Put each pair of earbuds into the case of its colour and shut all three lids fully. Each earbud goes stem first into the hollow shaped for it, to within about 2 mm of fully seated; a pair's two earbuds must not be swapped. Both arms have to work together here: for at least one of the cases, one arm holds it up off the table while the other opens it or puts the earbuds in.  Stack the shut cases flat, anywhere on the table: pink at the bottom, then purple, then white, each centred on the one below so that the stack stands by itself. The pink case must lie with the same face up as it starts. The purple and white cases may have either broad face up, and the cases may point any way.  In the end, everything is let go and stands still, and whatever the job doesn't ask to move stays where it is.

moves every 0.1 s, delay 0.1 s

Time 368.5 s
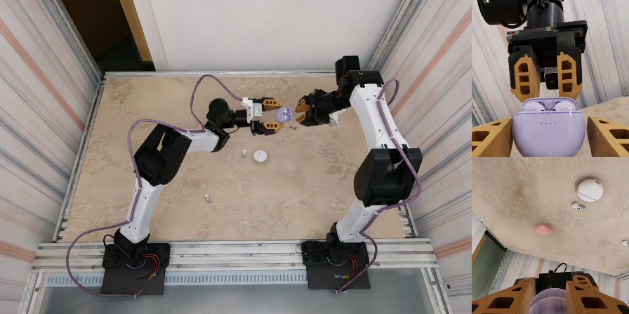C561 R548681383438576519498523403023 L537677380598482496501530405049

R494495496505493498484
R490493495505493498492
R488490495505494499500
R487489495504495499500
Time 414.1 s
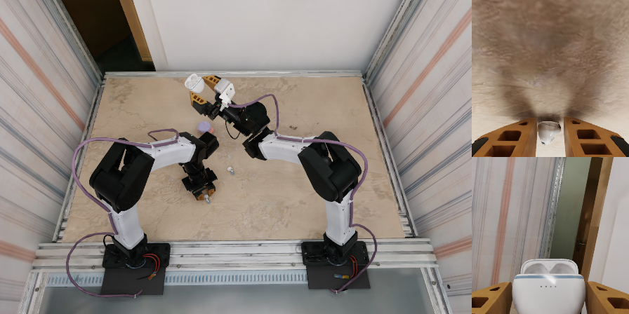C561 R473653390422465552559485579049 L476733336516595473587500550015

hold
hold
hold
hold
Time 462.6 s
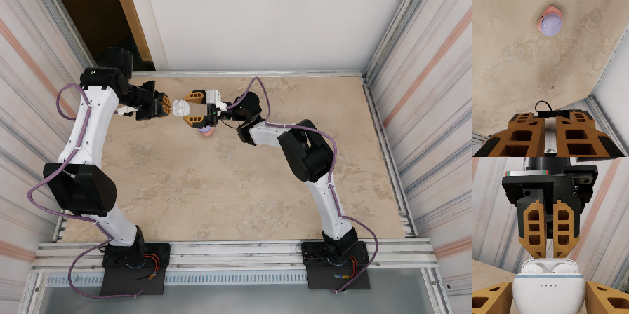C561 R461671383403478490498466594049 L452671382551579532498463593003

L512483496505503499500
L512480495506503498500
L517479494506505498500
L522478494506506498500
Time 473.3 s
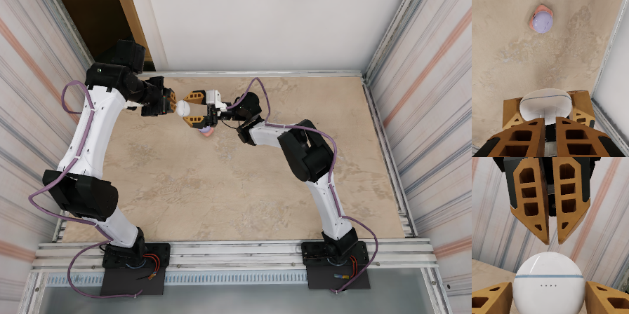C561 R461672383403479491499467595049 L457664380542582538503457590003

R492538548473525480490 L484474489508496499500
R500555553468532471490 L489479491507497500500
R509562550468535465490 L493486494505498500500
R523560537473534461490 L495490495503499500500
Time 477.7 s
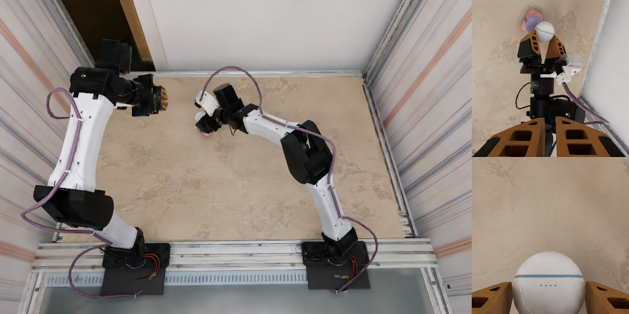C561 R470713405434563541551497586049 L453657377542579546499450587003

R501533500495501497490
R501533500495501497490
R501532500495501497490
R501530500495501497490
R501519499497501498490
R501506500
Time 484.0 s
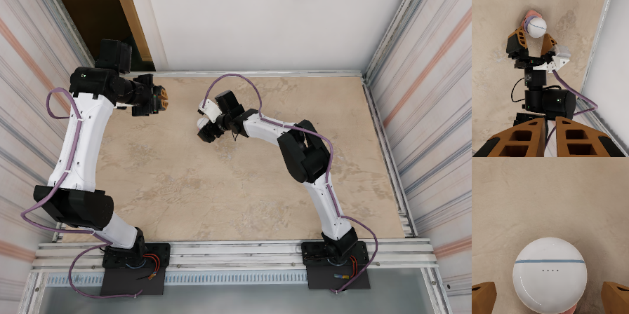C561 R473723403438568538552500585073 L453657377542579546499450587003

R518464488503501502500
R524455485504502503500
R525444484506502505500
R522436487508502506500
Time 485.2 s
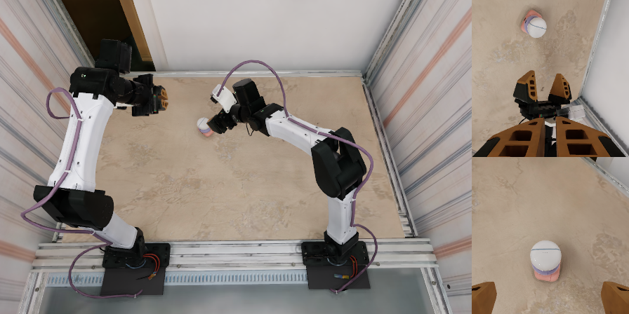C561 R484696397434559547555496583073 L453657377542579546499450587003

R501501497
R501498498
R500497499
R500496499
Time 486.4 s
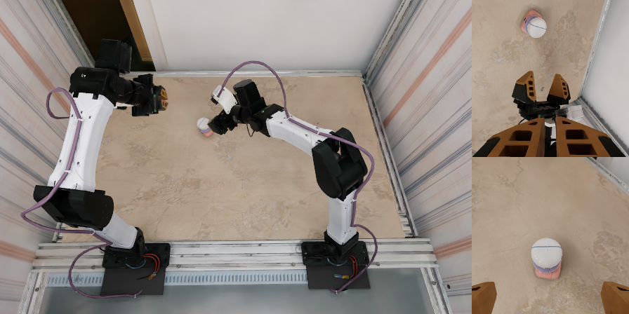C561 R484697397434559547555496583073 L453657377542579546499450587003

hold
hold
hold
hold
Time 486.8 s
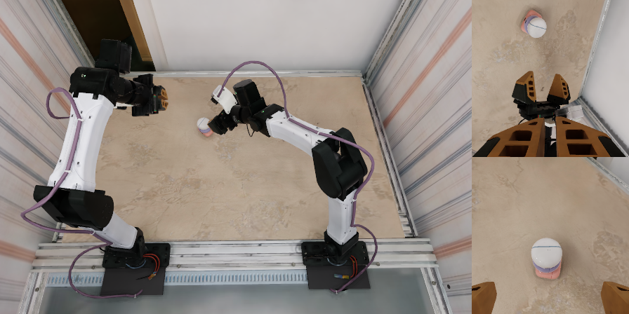C561 R484697397434559547555496583073 L453657377542579546499450587003

hold
hold
hold
hold
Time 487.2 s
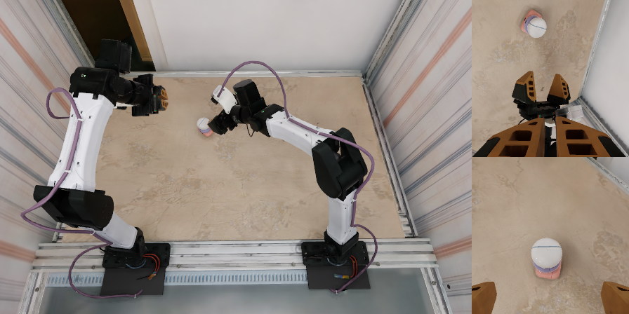C561 R484697397434559547555496583073 L453657377542579546499450587003

done
